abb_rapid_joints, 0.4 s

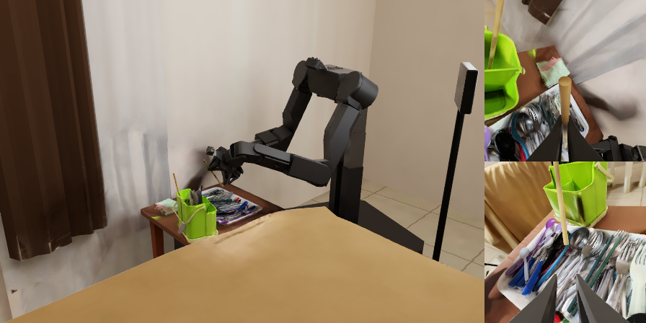R joints -16 15 19 -72 -34 38 26, 469 -61 103, 51 79 -36, 75 -61 -28, 20. L joints 32 -7 -17 81 51 11 -60, 578 58 225, 56 -62 -55, -24 -76 61, 5. Camera 1048 1676 868, -33 -88 -34, -94 35 0
T_ROB_R: MoveAbsJ [-15.9,15.0,19.5,-72.3,-34.4,38.4,25.9], vmax, fine, tool0;
T_ROB_R: g_MoveTo 19.5;
T_ROB_L: MoveAbsJ [31.8,-6.8,-16.6,80.6,51.2,11.2,-59.7], vmax, fine, tool0;
T_ROB_L: g_MoveTo 4.7;

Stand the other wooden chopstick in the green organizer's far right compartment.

T_ROB_R: MoveAbsJ [-15.7,9.5,19.6,-79.9,-31.9,21.1,44.5], vmax, fine, tool0;
T_ROB_R: g_MoveTo 20.3;
T_ROB_L: MoveAbsJ [37.3,-6.9,-21.6,86.2,36.9,22.4,-60.4], vmax, fine, tool0;
T_ROB_L: g_MoveTo 0.0;
